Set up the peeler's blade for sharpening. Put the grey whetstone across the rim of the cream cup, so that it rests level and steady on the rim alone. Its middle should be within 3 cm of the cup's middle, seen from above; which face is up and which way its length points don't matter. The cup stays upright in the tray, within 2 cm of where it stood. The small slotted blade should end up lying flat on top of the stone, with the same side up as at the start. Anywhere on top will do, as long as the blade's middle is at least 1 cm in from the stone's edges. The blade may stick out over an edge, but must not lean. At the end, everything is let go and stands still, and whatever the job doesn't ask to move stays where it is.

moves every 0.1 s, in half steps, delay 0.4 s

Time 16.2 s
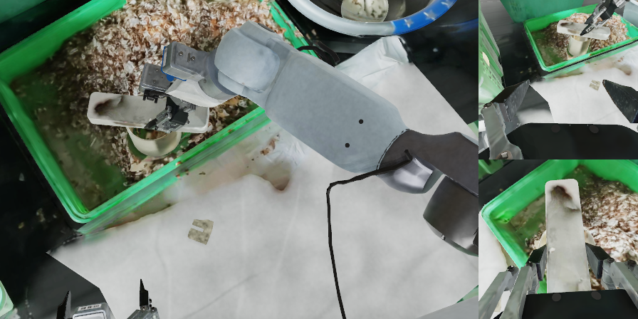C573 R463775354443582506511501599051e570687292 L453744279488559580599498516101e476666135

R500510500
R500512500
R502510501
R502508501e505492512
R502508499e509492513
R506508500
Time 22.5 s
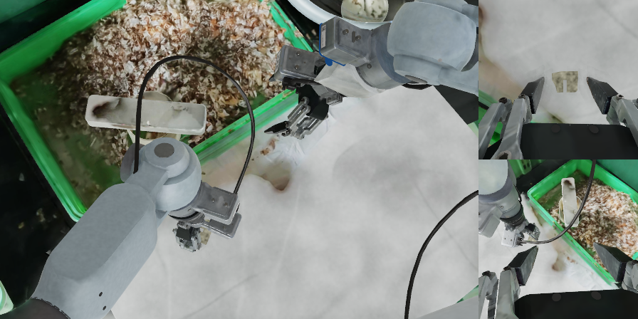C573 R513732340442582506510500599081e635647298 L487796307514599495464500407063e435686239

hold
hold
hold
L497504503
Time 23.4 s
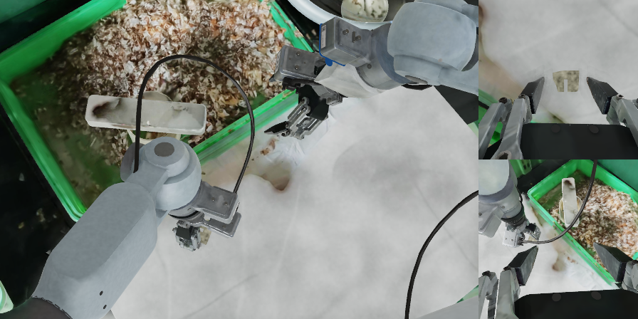C573 R513732340442581506510500599081e635647298 L487796308514599495464501407063e436686239

L491510502
L491510502
L492510500
L496508501
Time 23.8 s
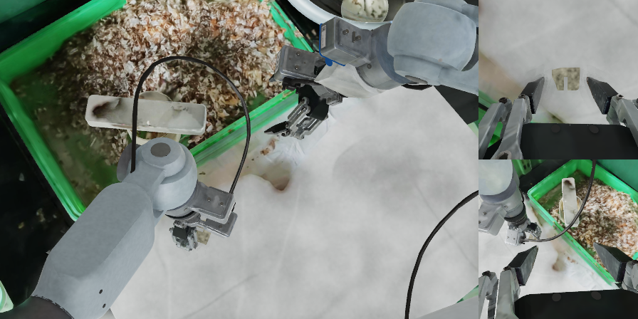C573 R513732340442581506510500599081e635647298 L485798308513599495464500407063e436686239

L498508499
L499508498
L499508498
L499508496
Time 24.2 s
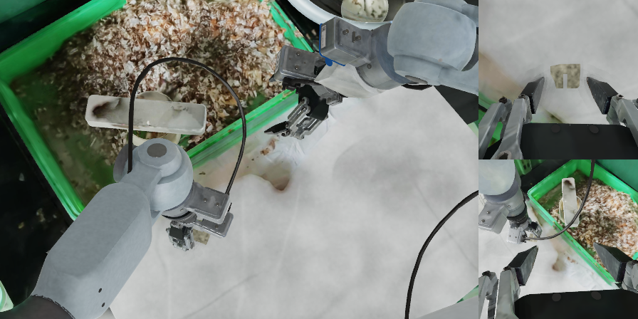C573 R513732340442581506510500599081e635647298 L484800308513599495464500407063e436686240

L500500500
hold
hold
hold
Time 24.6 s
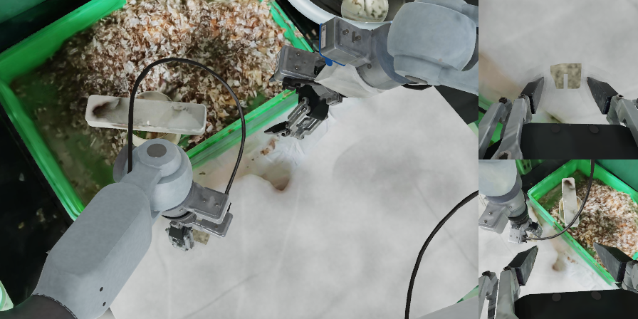C573 R513732340442581506510500599081e635647298 L484801309514599495464500407063e437686240

L501502498500500500460
L501502498500500500460
L500502500500500500460
L500504500500500500460
L500504500500500500460
L501504498500500500460
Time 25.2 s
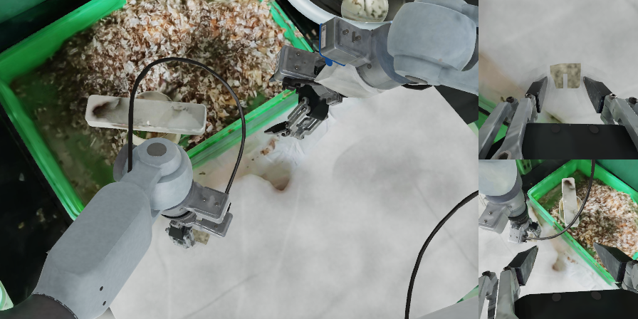C573 R513732340442581506510500599081e635647298 L484800309513599495464500407048e437686240

L499490498
L499476498
L499450498
L499434502
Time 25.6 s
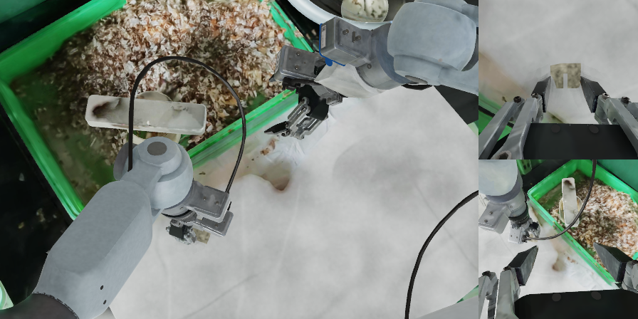C573 R513732340442581506510500599081e635647298 L484800309513599495464500407043e436686240

L502424509
L502424507
L501454504
L501482504
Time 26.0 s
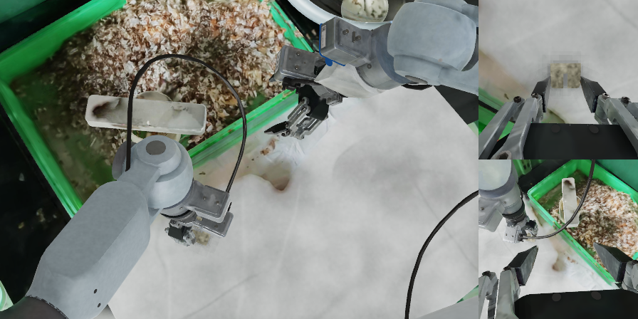C573 R513732340442581506510500599081e635647298 L484793308513599494464499407043e433685239

hold
hold
hold
hold
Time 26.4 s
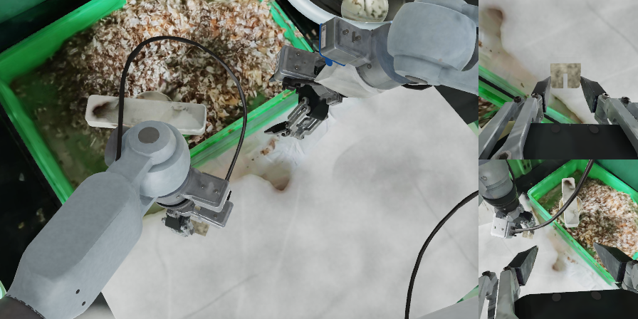C573 R513732340442581506510500599081e635647298 L484783309514599495463500407043e430682238

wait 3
L496476507500492500490
L493450517500484500490
L488436532502480499490
L489436538502480499490e475470520
L483444543502480501490e477466529
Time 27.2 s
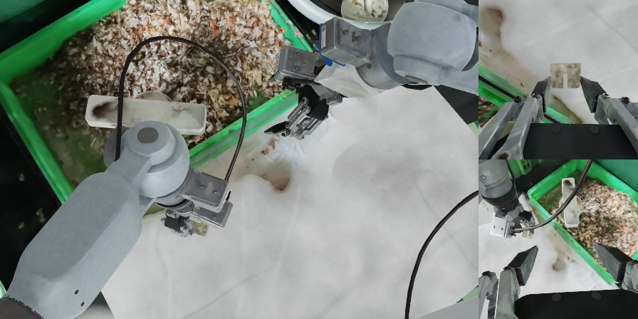C573 R513732340442581506510500599081e635647298 L484782308513599495465500406043e429682238

L477452549503480503490
L474464553502478501490
L473470557500478500490
L471480564500478500490e500470544
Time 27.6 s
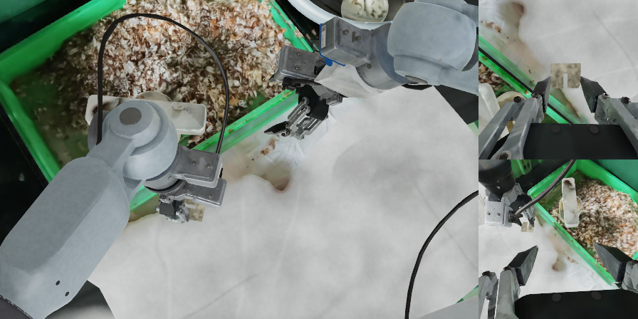C573 R513732340442581506510500599081e635647298 L481771314515599496479500402043e426679240

L472490567500480500490e501468546
L462498566501482502490
L467502563499482502490
L469504564499482502490
